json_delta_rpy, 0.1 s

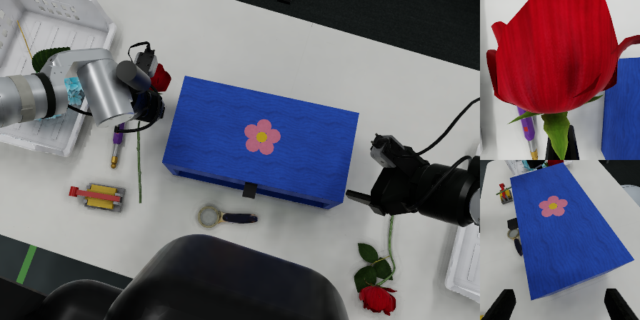R 373 -190 233, 13 73 -67, 97 -24 -7, 91. L 395 292 107, 18 1 -98, 8 -100 0, 3. Camera 168 -9 1071, 19 6 -98, 30 -95 0

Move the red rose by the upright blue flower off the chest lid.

{"left": {"position": {"x": 0.1, "y": 0.1, "z": -5.3}, "grip": 0.00}}
